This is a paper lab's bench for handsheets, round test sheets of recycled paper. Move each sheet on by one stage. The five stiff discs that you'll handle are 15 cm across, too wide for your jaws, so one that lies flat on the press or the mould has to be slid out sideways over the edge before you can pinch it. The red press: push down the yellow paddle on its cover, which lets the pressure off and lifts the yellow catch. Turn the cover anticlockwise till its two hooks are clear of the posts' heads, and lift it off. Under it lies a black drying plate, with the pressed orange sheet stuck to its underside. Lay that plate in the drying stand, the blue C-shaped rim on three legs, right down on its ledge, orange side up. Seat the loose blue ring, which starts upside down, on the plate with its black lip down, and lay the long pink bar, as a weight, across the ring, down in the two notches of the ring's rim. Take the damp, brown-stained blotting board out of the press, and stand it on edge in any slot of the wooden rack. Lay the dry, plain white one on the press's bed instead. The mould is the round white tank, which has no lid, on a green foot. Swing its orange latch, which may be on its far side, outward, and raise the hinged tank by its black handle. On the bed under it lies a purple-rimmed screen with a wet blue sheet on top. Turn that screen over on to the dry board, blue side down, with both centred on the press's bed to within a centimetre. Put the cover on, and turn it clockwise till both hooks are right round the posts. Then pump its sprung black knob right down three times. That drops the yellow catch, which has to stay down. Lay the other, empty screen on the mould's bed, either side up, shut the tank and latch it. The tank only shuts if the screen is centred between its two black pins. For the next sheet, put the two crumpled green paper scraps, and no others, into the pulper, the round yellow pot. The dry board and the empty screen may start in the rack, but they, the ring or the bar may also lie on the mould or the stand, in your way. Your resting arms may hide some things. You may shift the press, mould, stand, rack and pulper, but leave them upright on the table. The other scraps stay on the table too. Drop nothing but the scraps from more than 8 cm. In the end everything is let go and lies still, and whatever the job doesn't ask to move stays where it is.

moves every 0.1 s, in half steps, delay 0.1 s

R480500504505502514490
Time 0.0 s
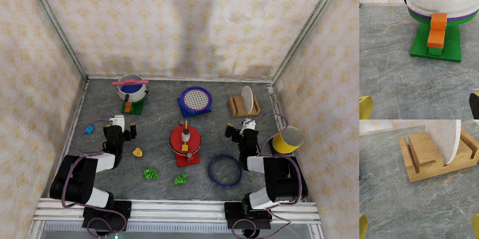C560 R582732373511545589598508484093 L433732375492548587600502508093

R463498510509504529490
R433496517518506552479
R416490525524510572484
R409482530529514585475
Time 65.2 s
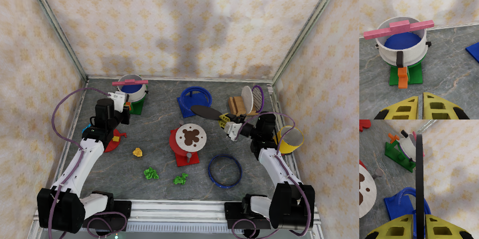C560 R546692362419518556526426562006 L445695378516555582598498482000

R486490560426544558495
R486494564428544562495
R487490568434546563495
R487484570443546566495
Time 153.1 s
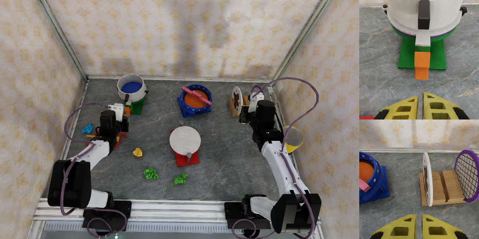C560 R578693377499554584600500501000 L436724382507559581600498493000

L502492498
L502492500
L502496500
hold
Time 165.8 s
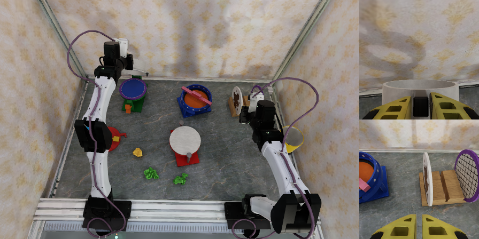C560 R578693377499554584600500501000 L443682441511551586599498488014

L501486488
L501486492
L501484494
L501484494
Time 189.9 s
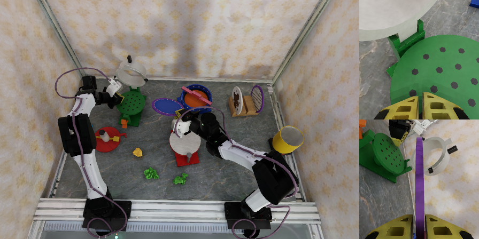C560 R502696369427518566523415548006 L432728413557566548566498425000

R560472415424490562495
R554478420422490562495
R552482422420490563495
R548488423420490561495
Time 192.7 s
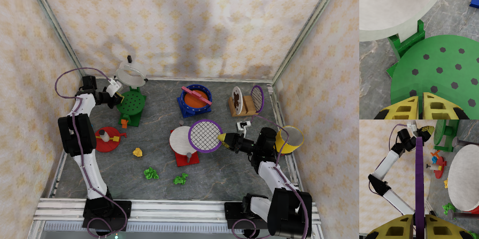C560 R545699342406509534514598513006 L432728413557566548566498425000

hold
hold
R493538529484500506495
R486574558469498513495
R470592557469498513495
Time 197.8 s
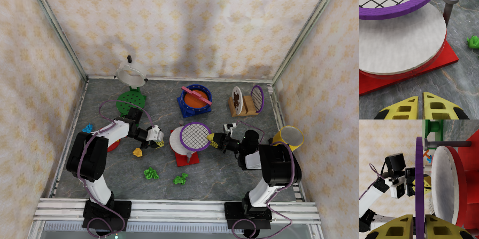C560 R536718350405508532507600497006 L488732346579559486484499401000

R485524508502500502495 L519498506
R487522509506500501495 L519498510
R491514511508500503495 L518498514
R495504511508502503495 L514498515
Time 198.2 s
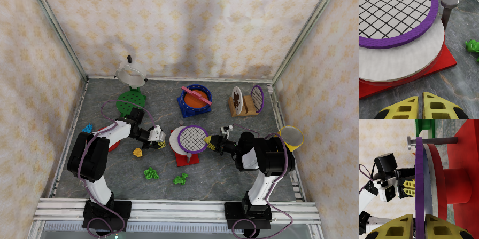C560 R534724350405509530508600495006 L490732345579559485483497401000

R497504510 L510498515
R499502508 L506498516
R499502508 L506498516
R499502508496502500540 L506498516
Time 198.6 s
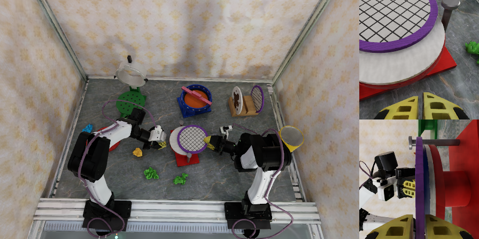C560 R533725350405507530507600499006 L491732345579559485484496401000

R499500508496502500540 L505496514
R501500506496502500526 L503496512
R501500508 L503494510
R501498506 L501498508
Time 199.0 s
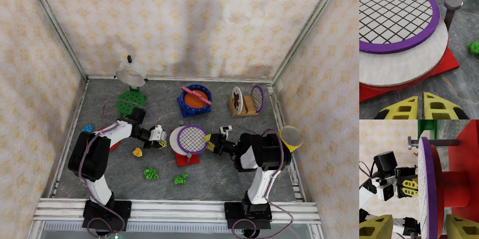C560 R533725351405507531507600498044 L492732346580559485484498401000

R501498506 L500500504
R504506502
R508514501
R529516489
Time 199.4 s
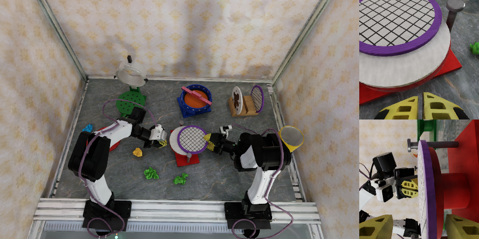C560 R533726351405507531507600497044 L492731347580559486484499401000

R548510479
R557500486506498501500
R553500484506494499500
R530498503506490499489
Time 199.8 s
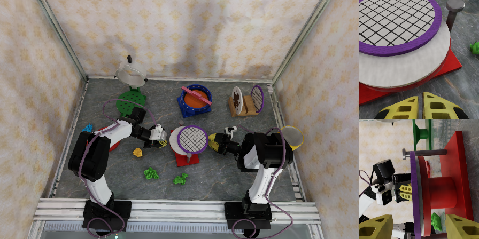C560 R540728353407508536507600494044 L492731347580559486483499401000

R515496525506488501489
R506488536508488501490
R505496530506490501500
R503506506498492502500
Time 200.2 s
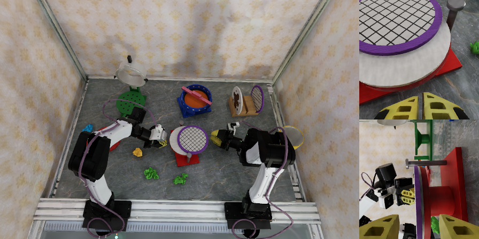C560 R543727359406507535507600498031 L492732347579559486484499401000

R503510492498492502500
R503506486498492502500
R503502486500492502500
R503502488500492502470
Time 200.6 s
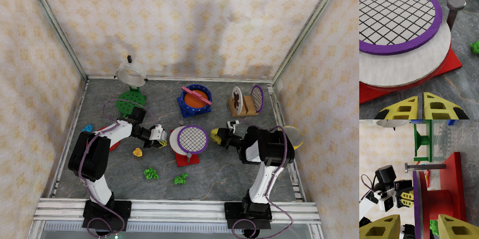C560 R543728360406508534507600497030 L492732347579559486484499401000

R503500488500492502470
R503502490502494500489
R503500494
hold
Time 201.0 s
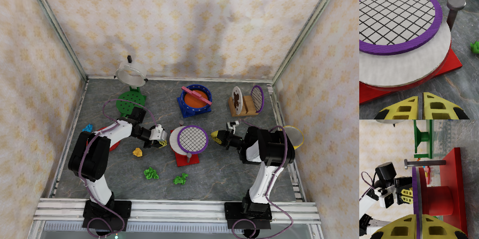C560 R543728359405507531506600496000 L492732347579559486484499401000

hold
R493496507
R486494516
R475496513
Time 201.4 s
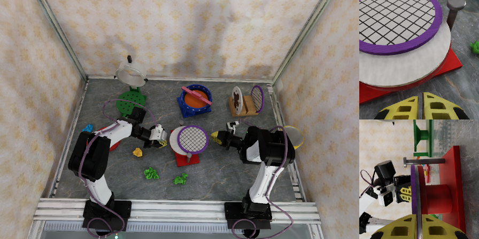C560 R544728359405507531507600497000 L492732347579559486484499401000

R467498507
R460502500
R460500502498506500500
R462502502498508500500
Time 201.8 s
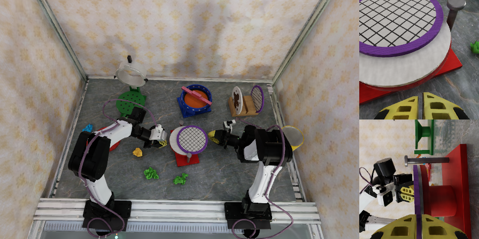C560 R539727359404507528507600498000 L492732347579559486484499401000

R462502500498510500500
R466504498496510500500
R472504497496510500500
R482504500496510500500
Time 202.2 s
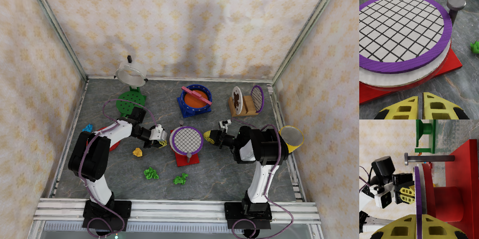C560 R534727358404507527507600499000 L492732347579559486484499401000

R490504501496510500500
R494506501496508500500
R496506500496508500500
R496506500496508500500
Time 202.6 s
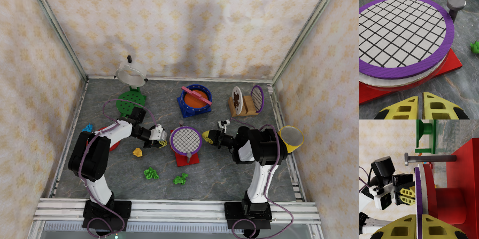C560 R533727358404507528507600499000 L492732347579559486484499401000

R496504500498508500500
R496504500498506500500
hold
hold
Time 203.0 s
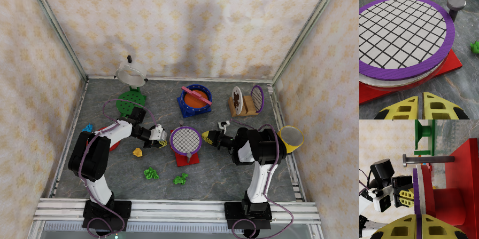C560 R532728358405507530507600497000 L492732347579559486484499401000

hold
hold
hold
hold
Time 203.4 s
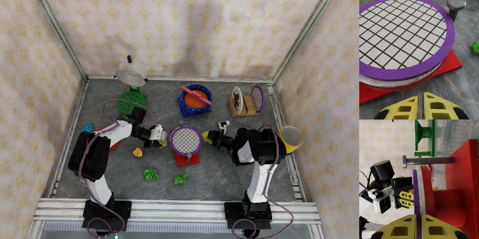C560 R532728359405507531506600497000 L492732347579559486484499401000

R516496502 L484492500
R533490505 L470484497
R553454511504504498514 L448450499498494504500
R570418513510506495506 L430416499499488510500
R593400523530518481506 L417400517502466522500
R607408527543528467500 L413400529503448532500
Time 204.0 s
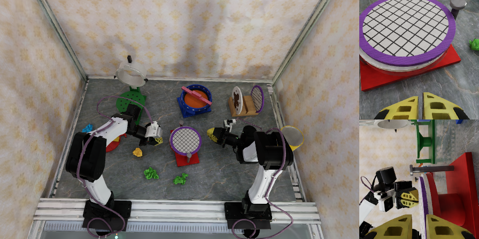C560 R540722362408508538508600499006 L485726350578561490489498401000

R620446534545536453508 L411420537500428534500
R627472541543540445505 L410440545496416535500
R632484547542542435507 L409450552497406526500
R635484546541542427505 L408450560502402520500
